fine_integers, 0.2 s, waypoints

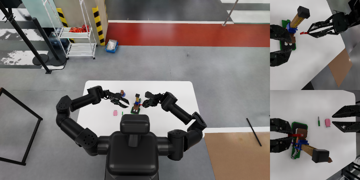R 454 -82 131, 15 58 -80, 99 -15 7, 7. L 421 59 183, -7 -71 -70, -92 31 -23, 18. Camera -189 -4 1384, 54 0 -84, 1 -100 1
45389,-8204,13116,-20155,-17734,-7343,734,42071,5916,18294,13744,-21117,8301,1837

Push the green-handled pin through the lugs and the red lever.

47601,-11846,10131,-22274,-17377,-5630,0,42600,7078,16541,11670,-23068,7059,1988
